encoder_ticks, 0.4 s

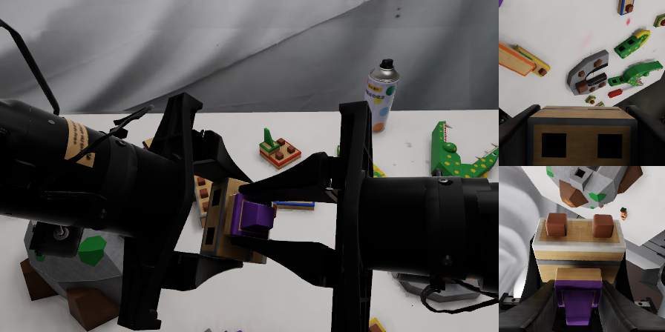R joints 43 60 -36 88 24 51, 184 -11 273, 33 89 -31, -86 15 -49, 31. L joints -49 75 -57 -16 37 -111, 205 15 242, 31 -58 -75, 87 -15 47, 63. Camera 27 -15 471, 73 4 -68, 0 -100 -5
2540,2734,1642,3046,2326,2630,31,1488,2896,1403,1861,2469,783,63

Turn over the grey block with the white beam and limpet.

2536,2764,1649,3040,2312,2633,19,1476,2881,1386,1840,2456,785,51
